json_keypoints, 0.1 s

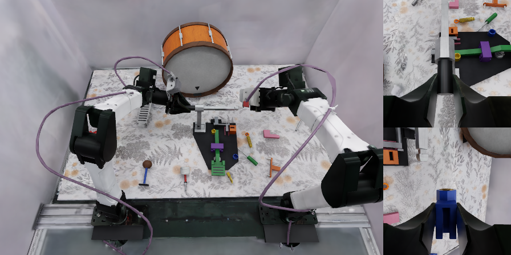R 387 -208 189, 49 54 -68, 81 -1 58, 26. L 383 50 154, -4 -97 -25, -100 4 -2, 20. Camera -126 23 853, 51 2 -86, 0 -100 -2
{"right": {"points": [327.2, -272.8, 270.8, 367.8, -207.5, 175.8, 405.4, -207.9, 202.8]}, "left": {"points": [387.2, 166.4, 183.8, 362.4, 51.1, 153.7, 402.6, 49.3, 154.4]}}

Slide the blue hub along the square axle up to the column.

{"right": {"points": [320.8, -269.3, 255.7, 359.9, -191.4, 172.6, 377.1, -191.8, 182.8]}, "left": {"points": [387.1, 166.2, 184.0, 367.3, 50.8, 153.9, 397.8, 49.4, 154.4]}}
